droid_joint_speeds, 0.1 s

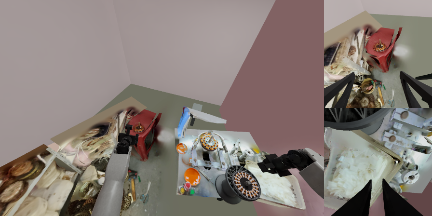R joints 30 -57 -15 104 31 5 75, 368 -533 181, 8 7 -99, 98 15 9, 21. L joints -5 9 0 -97 0 40 0, 608 297 144, 79 10 -60, 0 -99 -16, 89. Torso joints -100. Base. Camera 158 59 868, 72 0 -70, 0 -100 0

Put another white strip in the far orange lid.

[-0.21, -0.14, 0.38, -0.11, 0.21, -0.14, 0.08, 0.75, 0.00, 0.00, 0.00, 0.00, 0.00, 0.00, 0.00, 0.01, 0.000, 0.000, 0.000, 0.00]
